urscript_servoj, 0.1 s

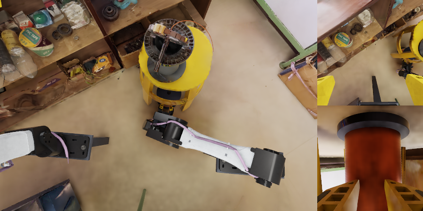R joints 74 206 106 26 61 -109, 229 -43 94, 88 -11 -46, 13 99 0, 33. L joints 13 78 97 -84 6 10, 273 355 785, 43 0 -90, 2 -100 1, 94. Camera 57 -12 1041, 18 2 -98, 9 -100 0
servoj([1.2855, 3.5908, 1.8562, 0.4617, 1.0712, -1.8998]) # right
rq_move(165) # right
servoj([0.2249, 1.3615, 1.6904, -1.4692, 0.1011, 0.1830]) # left
rq_move(0) # left

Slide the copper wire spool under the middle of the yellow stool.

servoj([1.2473, 3.5536, 1.8821, 0.4876, 1.1410, -1.8976]) # right
rq_move(166) # right
